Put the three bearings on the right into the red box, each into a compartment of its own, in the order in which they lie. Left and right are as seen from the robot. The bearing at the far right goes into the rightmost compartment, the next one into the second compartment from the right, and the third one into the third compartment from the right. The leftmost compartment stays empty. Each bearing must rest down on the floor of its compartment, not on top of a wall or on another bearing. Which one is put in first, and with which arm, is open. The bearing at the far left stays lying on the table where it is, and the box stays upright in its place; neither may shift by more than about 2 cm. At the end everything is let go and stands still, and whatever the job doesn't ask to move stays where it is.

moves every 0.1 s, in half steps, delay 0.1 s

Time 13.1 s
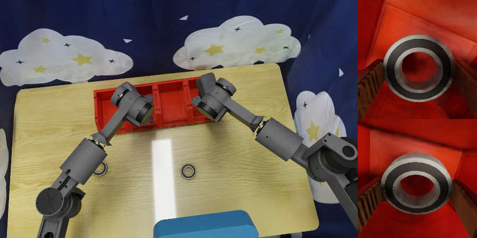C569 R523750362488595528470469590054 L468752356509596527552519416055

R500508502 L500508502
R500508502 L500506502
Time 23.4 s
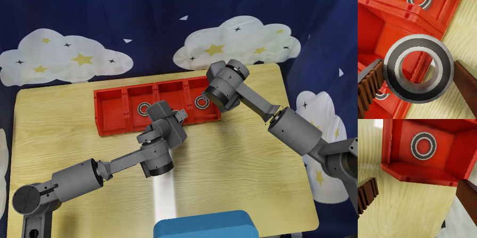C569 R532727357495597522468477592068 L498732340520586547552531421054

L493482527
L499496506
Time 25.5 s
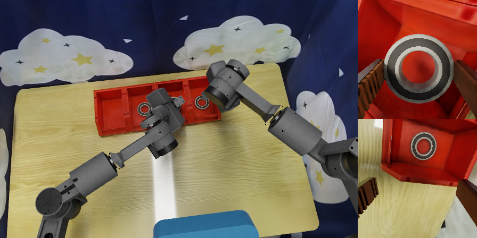C569 R532727357495597522468477592068 L496744356519585550554534423054

L501512506
L501514508
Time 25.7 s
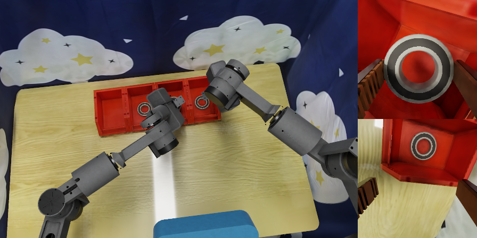C569 R532727357495597522468477592068 L496746357519585550554534423054

L503514508
L503512506
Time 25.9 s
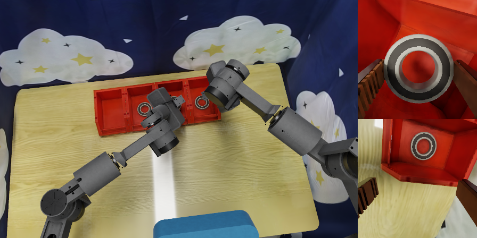C569 R532727357495597522468477592068 L497747358519585550554534423054

L503512506
L501512506
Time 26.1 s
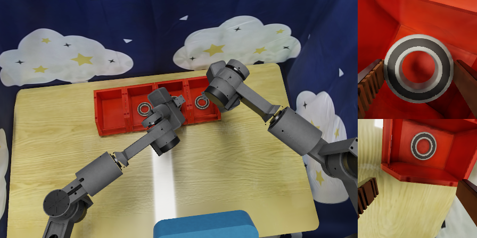C569 R532727357495597522468477592068 L497748359519585550554534423054

L502510504
L500508504
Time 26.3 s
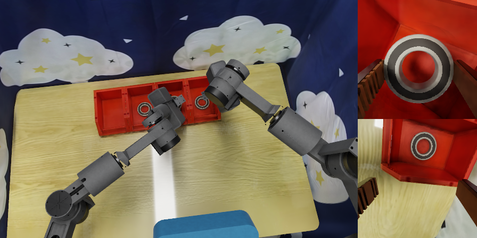C569 R532727357495597522468477592068 L497749359519585550554534423054

L502508504
L502508504
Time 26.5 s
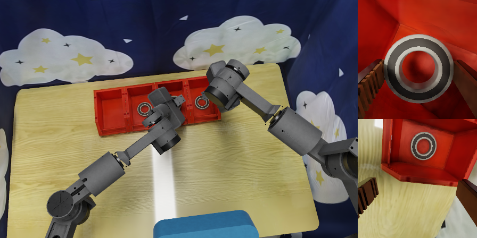C569 R532727357495597522468477592068 L497750360519585550554534423054

L502506504
L502504504
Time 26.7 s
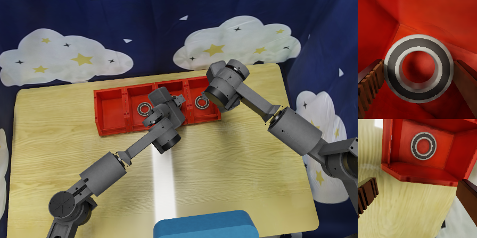C569 R532727357495597522468477592068 L497751361519584550554534423054

L502506502
L502506502
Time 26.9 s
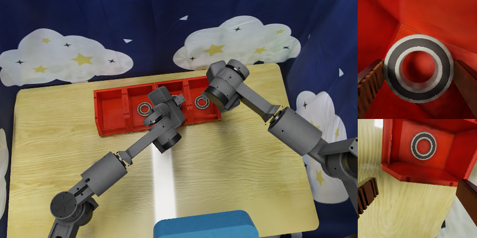C569 R532727357495597522468477592068 L497752361519584550554534423054

L500504502
L500504502
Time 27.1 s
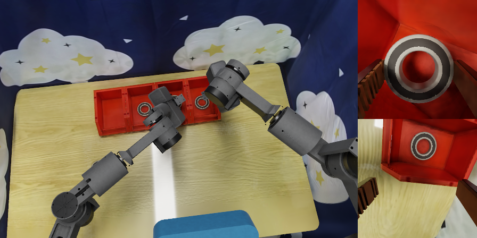C569 R532727357495597522468477592068 L497752361519584550554534423054

L500504502
L502504502
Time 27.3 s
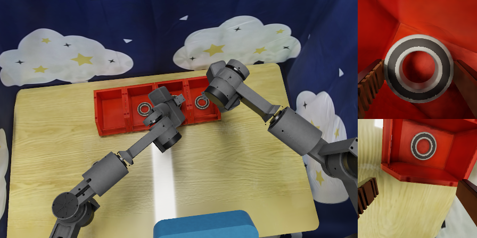C569 R532727357495597522468477592068 L497753362518584550554534423054

L502504502
L502504502
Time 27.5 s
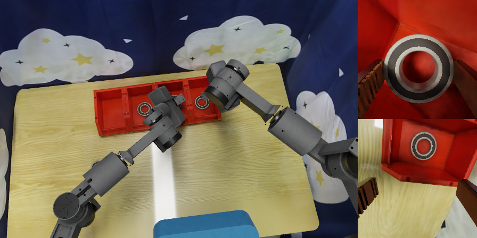C569 R532727357495597522468477592068 L497753362518584550554534423054

L502504502
L502504500
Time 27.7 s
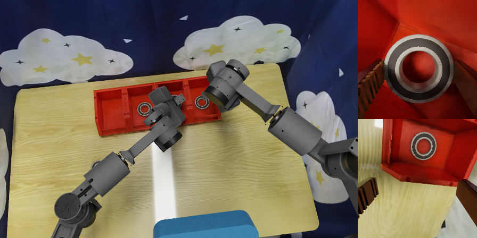C569 R532727357495597522468477592068 L497753362518584550554534423054

L502504502
hold
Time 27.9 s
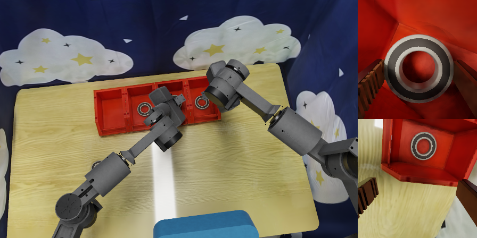C569 R532727357495597522468477592068 L497754362519584550554534423054

hold
hold
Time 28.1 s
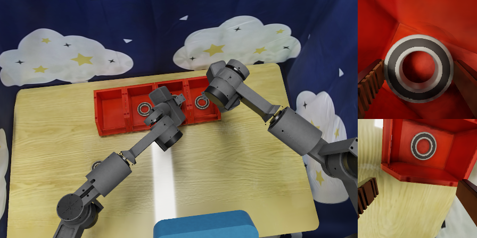C569 R532727357495597522468477592068 L497754363518584550554534423054

hold
hold
L500500500500500500514
